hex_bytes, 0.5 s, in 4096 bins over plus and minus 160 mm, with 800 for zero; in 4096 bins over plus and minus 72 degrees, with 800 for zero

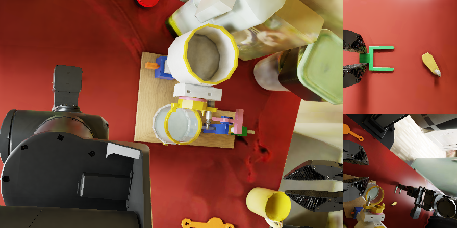R 427 524 -114, -68 73 -6, -19 -10 98, 23. L 60 853 -47, 0 100 -4, 100 0 -8, 19. Camera 868, 37 93 1, 93 -37 0

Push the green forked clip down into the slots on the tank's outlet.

800800800800800800BF97E37FB6967FB803807FFF
